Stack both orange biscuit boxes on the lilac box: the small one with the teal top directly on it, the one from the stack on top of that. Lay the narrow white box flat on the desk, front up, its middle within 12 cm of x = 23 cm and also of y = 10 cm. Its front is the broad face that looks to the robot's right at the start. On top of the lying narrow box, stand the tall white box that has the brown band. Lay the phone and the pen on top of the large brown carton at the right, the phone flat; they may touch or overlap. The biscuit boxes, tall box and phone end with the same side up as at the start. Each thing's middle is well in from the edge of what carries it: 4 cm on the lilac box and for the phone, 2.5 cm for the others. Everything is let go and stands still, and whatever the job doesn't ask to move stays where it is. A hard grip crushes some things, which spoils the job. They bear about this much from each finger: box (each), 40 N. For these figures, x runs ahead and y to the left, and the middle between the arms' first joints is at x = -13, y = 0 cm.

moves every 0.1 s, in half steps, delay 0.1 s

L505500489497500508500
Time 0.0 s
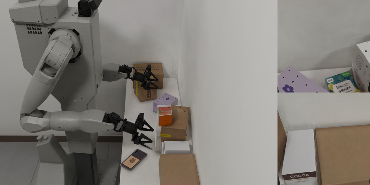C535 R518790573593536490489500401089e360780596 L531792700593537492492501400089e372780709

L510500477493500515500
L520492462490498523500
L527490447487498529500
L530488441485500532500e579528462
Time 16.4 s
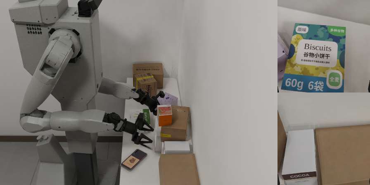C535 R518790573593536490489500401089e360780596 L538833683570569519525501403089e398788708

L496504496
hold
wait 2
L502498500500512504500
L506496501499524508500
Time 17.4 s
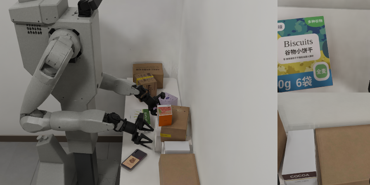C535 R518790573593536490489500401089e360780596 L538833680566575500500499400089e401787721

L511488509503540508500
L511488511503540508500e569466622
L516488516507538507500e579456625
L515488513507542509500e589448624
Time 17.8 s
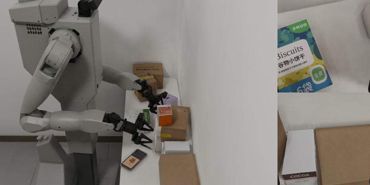C535 R518790573593536490489500401089e360780596 L539832680559579483475498403089e410783739

L518488516507546509500e597438621
L521488524509548509500e602430616
L521488526509548509500e606422610
L521486526511548509500e609416599
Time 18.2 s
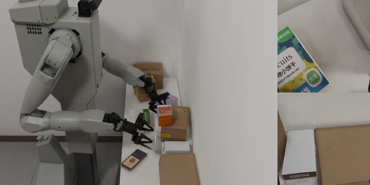C535 R518790573593536490489500401089e360780596 L539831679547583470450497413089e424774756

L523484526511548507500e607416586
L525482526513548505500e604416572
L529482525513548505500e600418558
L529482523513548505500e597422546
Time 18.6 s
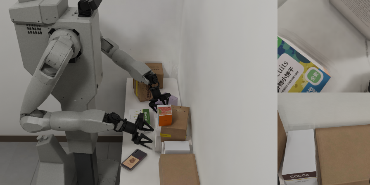C535 R518790573593536490489500401089e360780596 L539831680533587463429497430089e440763769

L528482521513550505500e594424537
L528480521512552503500e593426529
L528480521514554503500e589430521
L528480521514554503500e586434513
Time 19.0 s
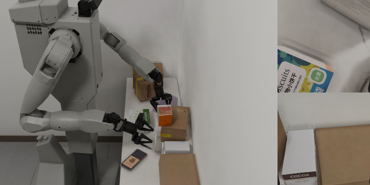C535 R518790573593536490489500401089e360780596 L540830680520590461414497450089e452753773

L528480521514556503500e583440506
L528480519514556503500e578446498
L530480519516556500500e574452492
L532480517516556498500e567458489
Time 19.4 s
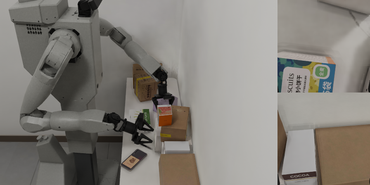C535 R518790573593536490489500401089e360780596 L541829682506592462403497476089e463746774

L531480513514552497500e559466486
L531480509512546497500
L526482499508542497500
L520486498508540497500
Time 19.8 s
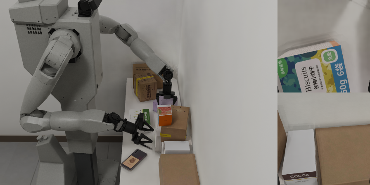C535 R518790573593536490489500401089e360780596 L545827685495596471401498510089e473740772

L516490500508540495500
L516492500508540495500
L516492500508538497500
L518490500508538495500
